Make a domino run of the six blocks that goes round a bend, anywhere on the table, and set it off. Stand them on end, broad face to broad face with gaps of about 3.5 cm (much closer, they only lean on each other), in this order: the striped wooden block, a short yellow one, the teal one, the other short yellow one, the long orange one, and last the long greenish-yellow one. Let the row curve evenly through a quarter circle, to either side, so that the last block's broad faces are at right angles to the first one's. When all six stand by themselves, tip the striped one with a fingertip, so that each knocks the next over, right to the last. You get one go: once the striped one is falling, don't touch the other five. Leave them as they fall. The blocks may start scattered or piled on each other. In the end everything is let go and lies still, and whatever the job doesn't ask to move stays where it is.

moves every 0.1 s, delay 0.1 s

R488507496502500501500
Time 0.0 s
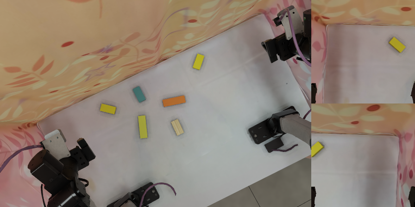C587 R591732315479587544588498547090 L433732232476587542589502546090

R475514491504500502500
R469516488505500503500
R467511491508504505500
R467508496510508506500
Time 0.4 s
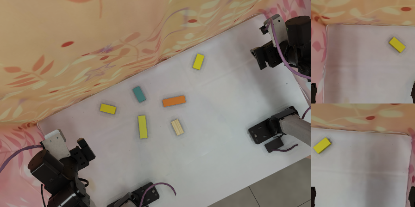C587 R582739310476587543586499551090 L433732232476587542589502546090

R465509498511509507500
R464509499511510507500
R465508501511512508500
R464506501511512509500
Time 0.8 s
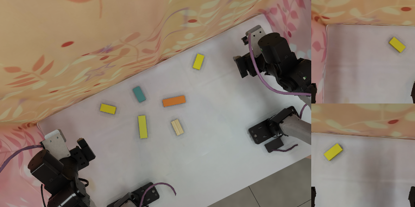C587 R569746306474584548587498550090 L433732232476587542589502546090

R465507500509511508491
R465509498508509508491
R464512497507508506495
R474509499506507505500
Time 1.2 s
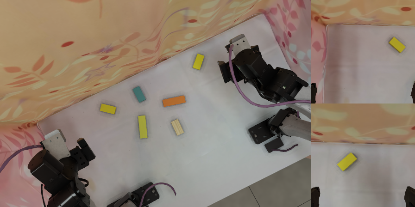C587 R557752302472580554588500547082 L433732232476587542589502546090

R473509499505506505495
R472510497505506505495
R465515492505504504500
R472512494504504503500
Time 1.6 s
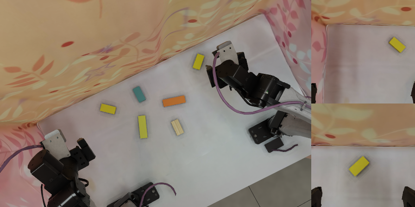C587 R549756300471578556589500546077 L433732232476587542589502546090

R473511495504504503495
R472511495505504504495
R466516491505503503500
R474512494504503503500
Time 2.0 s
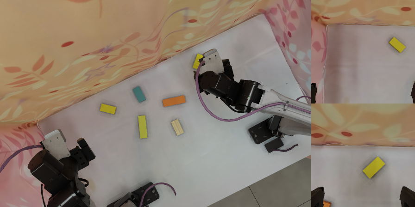C587 R538763295470577557588500547073 L433732232476587542589502546090

R474512495504504503500
R472511495505504504500
R465515491505503503495
R472509494505503503495
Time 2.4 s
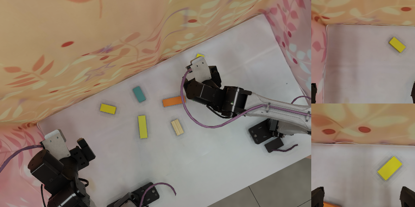C587 R529770291470576558588499547071 L433732232476587542589502546090

R470505496505504505493
R466502496506504506495
R459506493506503506500
R468505494505503505500
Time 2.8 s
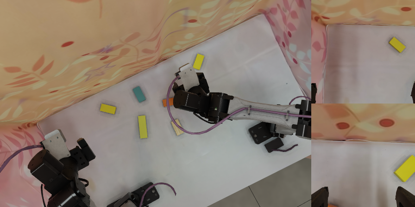C587 R522776288470575559588498547064 L433732232476587542589502546090

R469505494505503505495
R467504495506504505495
R460508492506503505500
R469506494505503504500
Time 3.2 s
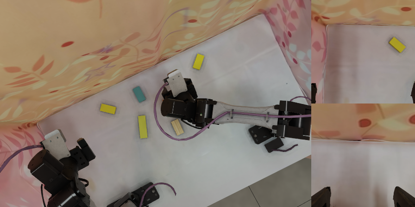C587 R512781285469573561588498547060 L433732232476587542589502546090

R471506494505503504500
R468506494506503505500
R461510491507503505500
R470508492506503504500
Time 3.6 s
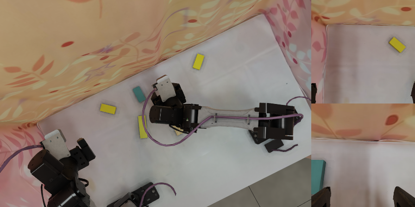C587 R501787281468571563588498547060 L433732232476587542589502546090

R472508493505503503500
R474505495505503504500
R471505495506503504500
R476507494505502502500
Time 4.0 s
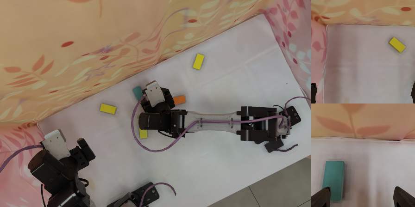C587 R493792278466569565588499547060 L433732232476587542589502546090

R482505495505502502500
R485502497504503502500
R487500498504503502500
R488500498503502501500
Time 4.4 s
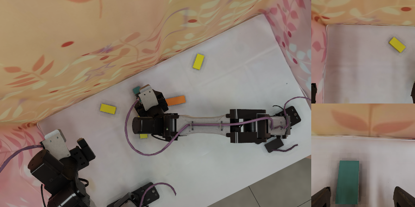C587 R487795276466567566588500547060 L433732232476587542589502546090

R491501498503502500500
R493502498503502499500
R493503498503502499500
R493504498503502499500
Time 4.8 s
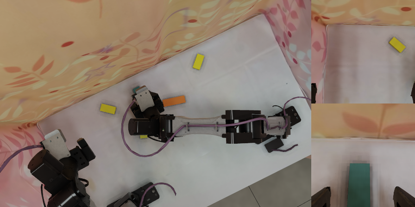C587 R484795275465567566588501547060 L433732232476587542589502546090

R495502499503502499500
R498500500503502499500
R500499501503502499500
R500498501503502499500
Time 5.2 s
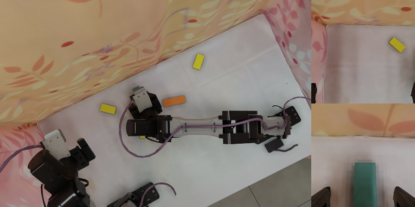C587 R483797275465567565588501547060 L433732232476587542589502546090

R500498501503502499500
R500498501503502499500
R500499500503501499500
hold
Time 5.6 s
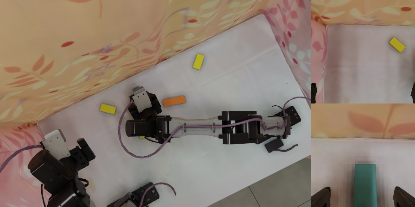C587 R483796275466566567589500546060 L433732232476587542589502546090

hold
hold
hold
hold
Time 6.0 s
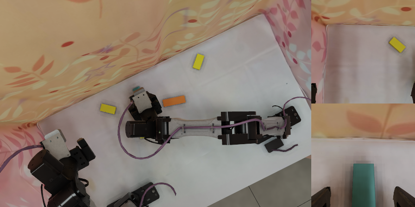C587 R483796275467565568589498545060 L433732232476587542589502546090

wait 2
R501508500
R501515500
R502516500
R503520500
R503519500
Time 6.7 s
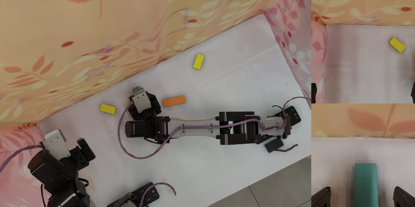C587 R483799275466565568589498545060 L433732232476587542589502546090

R503518500
R503516500500500501500
R504515500
R504514500
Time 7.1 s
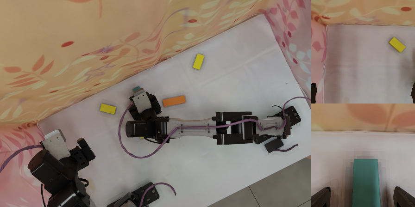C587 R483803275466565568589499545060 L433732232476587542589502546090

R504514500
R504514500500500499500
R504512500
R504509500
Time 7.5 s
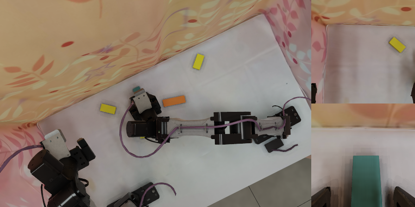C587 R483805275466565568589499545060 L433732232476587542589502546090

R504506500
R503504500
R503504500
R504504500
R504505500
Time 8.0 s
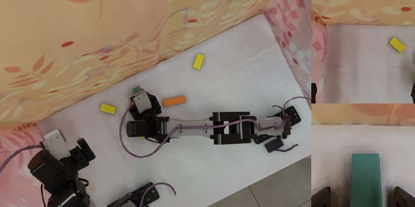C587 R483806275466565568589499545060 L433732232476587542589502546090

R503504500
hold
hold
hold
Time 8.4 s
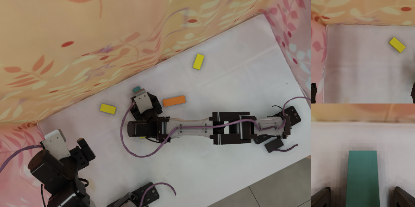C587 R483807275466565568589499545060 L433732232476587542589502546090

hold
R501500500500500500460 L507509497500505500500
R501500500500500500460 L513518493500509500500
R500500500500500500478 L517521494500517499500
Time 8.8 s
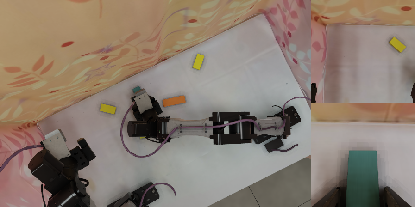C587 R484807275466565568589499545028 L434735231477588542590502544090

R500499499500500499491 L515514498502524500500
R500499499500500499491 L512510503504528501500
R500499500500500499491 L513513505503530501500
R511489498500501500490 L515514505503531501500
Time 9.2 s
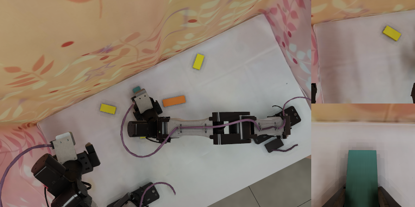C587 R484807275466565568589499545028 L437740230486588545596501528090

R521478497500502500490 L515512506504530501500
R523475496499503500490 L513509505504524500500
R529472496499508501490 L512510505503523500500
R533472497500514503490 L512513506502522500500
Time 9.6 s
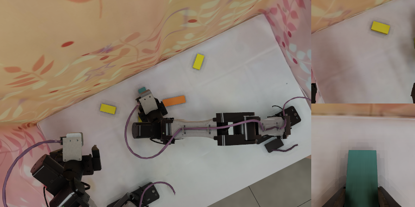C587 R490805274470566569590496543028 L440744231497587548600502503090

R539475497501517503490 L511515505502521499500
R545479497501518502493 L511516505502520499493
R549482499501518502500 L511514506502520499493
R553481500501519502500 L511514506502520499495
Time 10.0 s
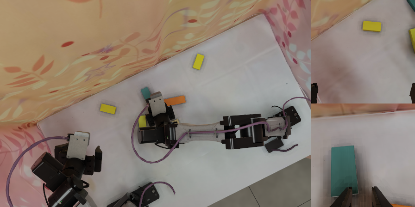C587 R500802272479566572595498530018 L442748232505587548599504484085

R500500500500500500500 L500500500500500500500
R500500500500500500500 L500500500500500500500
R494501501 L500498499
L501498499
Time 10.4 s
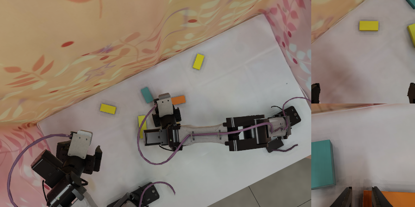C587 R505801271483566574597498524018 L442750233507588548597504478083

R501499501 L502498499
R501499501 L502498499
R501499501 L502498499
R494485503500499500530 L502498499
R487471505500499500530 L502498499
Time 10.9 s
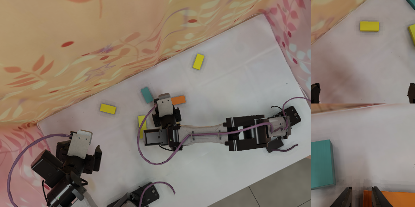C587 R505801271483566574597498524025 L442750233507587548597505478083

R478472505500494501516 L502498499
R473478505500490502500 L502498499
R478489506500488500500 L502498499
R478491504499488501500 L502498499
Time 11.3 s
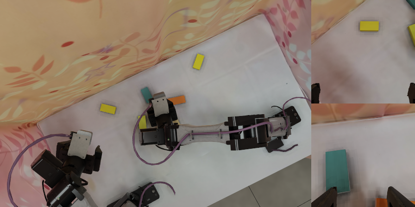C587 R500797272480565573596497529048 L442750233507587548597504478083

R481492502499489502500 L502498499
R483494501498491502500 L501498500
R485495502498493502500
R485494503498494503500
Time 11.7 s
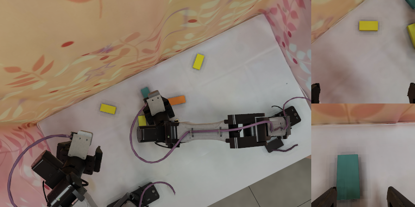C587 R496797273475565571593495538048 L443749232507587548597504478083

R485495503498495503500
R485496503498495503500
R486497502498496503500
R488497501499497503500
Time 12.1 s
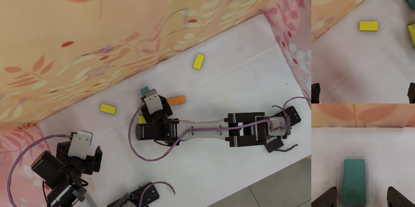C587 R493797274471566570591496541048 L443749232507587548597505478083

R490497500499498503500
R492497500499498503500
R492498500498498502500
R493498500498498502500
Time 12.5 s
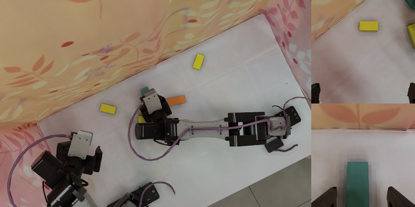C587 R493796274470565570590496542048 L443749232507587548597505478083

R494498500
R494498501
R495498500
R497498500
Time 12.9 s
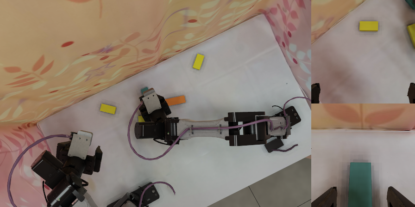C587 R492797274469566568590497544048 L443749232507587548597505478083

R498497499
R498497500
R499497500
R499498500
